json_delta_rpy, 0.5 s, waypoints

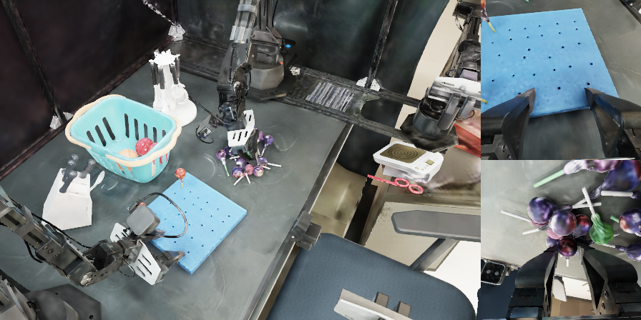R -143 -117 38, -32 2 -95, 32 -94 -13, 23. L -86 190 24, -24 -78 -57, -95 30 -1, 63. Camera -426 516 782, 31 -60 -73, -89 -46 1

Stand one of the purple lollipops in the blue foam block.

{"right": {"position": {"x": 25.3, "y": 58.4, "z": 80.1}, "rotation": {"roll": 29.8, "pitch": -1.6, "yaw": 3.9}, "grip": 0.00}, "left": {"position": {"x": 2.1, "y": 6.3, "z": -9.5}, "rotation": {"roll": 2.4, "pitch": -0.4, "yaw": 0.1}}}
